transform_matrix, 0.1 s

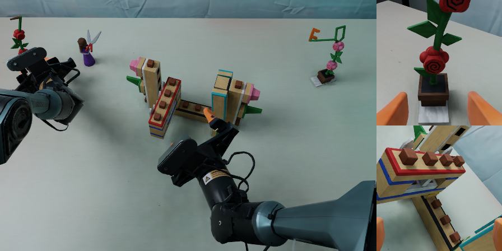R 295 -32 118, 90 25 -37, 44 -67 61, 97. L 528 365 43, 75 57 -34, 61 -79 1, 53. Camera -11 -3 706, 48 -3 -88, -2 -100 2
right matrix: 0.090 0.436 0.895 0.295 0.702 -0.665 0.253 -0.032 0.706 0.606 -0.366 0.118; gripper: 0.097
left matrix: 0.263 0.610 0.747 0.528 0.212 -0.792 0.572 0.365 0.941 0.008 -0.338 0.043; gripper: 0.053

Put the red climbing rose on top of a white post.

right matrix: 0.091 0.436 0.895 0.295 0.702 -0.665 0.253 -0.032 0.706 0.606 -0.367 0.118
left matrix: 0.275 0.615 0.739 0.526 0.206 -0.788 0.580 0.369 0.939 -0.007 -0.343 0.037
